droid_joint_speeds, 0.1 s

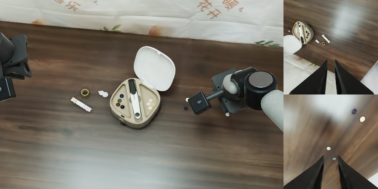R joints -50 31 -64 -75 -27 7 -67, 506 -139 62, 3 -1 -100, 87 49 2, 28. L joints -67 48 -56 -50 -58 -81 -21, 449 334 232, 1 -29 -96, -28 92 -28, 14. Camera 21 21 1118, 42 5 -91, 12 -99 0

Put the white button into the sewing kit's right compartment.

[0.11, -0.10, 0.02, 0.20, -0.13, -0.06, 0.09, 0.68, 0.00, 0.00, 0.00, 0.00, 0.00, 0.00, 0.00, 0.83]
